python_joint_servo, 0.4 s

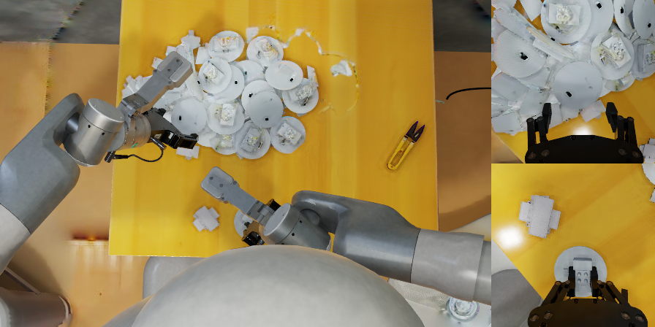R joints 29 25 -89 -93 65 49 -33, 235 9 20, 17 24 -96, 82 -57 0, 17. L joints -21 41 52 -88 -45 49 -7, 394 157 62, 26 -35 -90, -60 -79 14, 69. Camera 124 22 1261, 17 1 -99, 4 -100 0
right.servo_j([0.507, 0.437, -1.551, -1.630, 1.133, 0.851, -0.582])
right.gripper.move(0.017)
left.servo_j([-0.361, 0.718, 0.910, -1.537, -0.786, 0.855, -0.124])
left.gripper.move(0.069)

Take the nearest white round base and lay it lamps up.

right.servo_j([0.505, 0.432, -1.552, -1.629, 1.132, 0.854, -0.596])
right.gripper.move(0.032)
left.servo_j([-0.361, 0.715, 0.914, -1.529, -0.782, 0.851, -0.123])
